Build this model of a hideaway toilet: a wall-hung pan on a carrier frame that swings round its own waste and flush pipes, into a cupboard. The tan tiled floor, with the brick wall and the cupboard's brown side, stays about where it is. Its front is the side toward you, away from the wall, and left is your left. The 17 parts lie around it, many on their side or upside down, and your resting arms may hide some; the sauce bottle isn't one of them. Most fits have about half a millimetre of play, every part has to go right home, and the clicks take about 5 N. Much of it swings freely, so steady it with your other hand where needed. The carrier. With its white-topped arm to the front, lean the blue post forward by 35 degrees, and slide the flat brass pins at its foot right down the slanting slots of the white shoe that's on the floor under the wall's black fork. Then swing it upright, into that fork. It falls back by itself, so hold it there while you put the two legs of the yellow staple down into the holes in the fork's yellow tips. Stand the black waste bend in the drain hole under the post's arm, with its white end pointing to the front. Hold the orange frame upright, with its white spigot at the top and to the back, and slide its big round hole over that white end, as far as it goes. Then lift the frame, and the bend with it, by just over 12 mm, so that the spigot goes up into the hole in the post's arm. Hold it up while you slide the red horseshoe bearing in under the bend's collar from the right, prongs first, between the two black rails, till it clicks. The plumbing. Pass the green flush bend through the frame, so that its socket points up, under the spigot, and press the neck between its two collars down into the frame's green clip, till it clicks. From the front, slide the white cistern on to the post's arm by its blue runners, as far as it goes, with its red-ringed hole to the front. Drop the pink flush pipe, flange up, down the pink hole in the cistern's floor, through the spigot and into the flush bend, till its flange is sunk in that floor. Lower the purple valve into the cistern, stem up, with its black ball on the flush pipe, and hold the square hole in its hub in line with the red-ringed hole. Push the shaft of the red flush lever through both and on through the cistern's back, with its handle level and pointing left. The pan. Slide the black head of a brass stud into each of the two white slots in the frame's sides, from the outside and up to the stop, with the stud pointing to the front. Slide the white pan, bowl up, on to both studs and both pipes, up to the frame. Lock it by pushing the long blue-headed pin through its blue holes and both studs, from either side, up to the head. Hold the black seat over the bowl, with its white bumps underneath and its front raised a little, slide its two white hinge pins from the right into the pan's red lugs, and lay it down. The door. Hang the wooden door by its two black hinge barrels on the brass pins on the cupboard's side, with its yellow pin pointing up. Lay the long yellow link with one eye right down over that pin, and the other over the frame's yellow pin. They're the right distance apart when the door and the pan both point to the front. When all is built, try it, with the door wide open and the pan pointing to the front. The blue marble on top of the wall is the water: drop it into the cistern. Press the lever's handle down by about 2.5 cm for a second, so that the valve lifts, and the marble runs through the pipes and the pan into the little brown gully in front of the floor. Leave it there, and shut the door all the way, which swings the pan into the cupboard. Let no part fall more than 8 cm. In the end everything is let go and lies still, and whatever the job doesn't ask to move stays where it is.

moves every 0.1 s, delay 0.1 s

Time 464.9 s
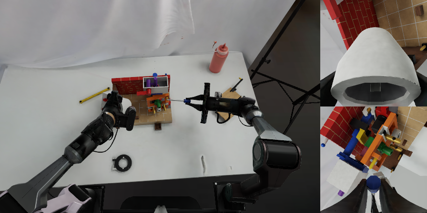C565 R526685343412536532490551414015 L456676336504571570474568432077

L533505484494519515490
L534507485494519516490
L534509483494519516490
L533510481495519517490
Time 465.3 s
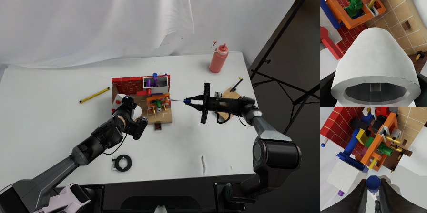C565 R526685343412536532490551414015 L469676330508576565448559438077

L533513482495519517490
L533515483494518517490
L533523489494516518490
L533530494493515520490
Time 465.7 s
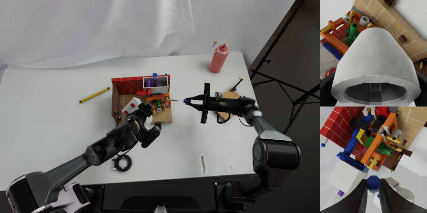C565 R526685343412536532490551414015 L479677325509579560430548447077

L522527498495510516490
L521529498495510515490
L523532498494510516490
L520529498495509514490
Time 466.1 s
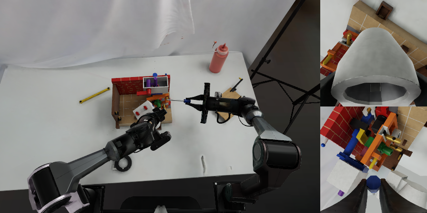C565 R526685343412536532490551414015 L489685324504583555417533455077

L520532496495510515490
L520534495495510516490
L518532494495509515490
L515531494495509514490
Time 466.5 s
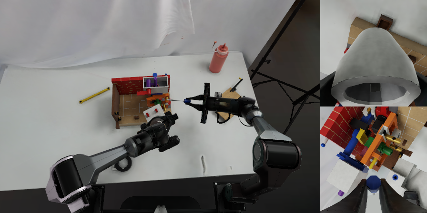C565 R526685343412536532490551414015 L497693324498586551409520463077

L511527494496507513490
L509525495497507511490
L507523495497506510490
L504518496497504508490
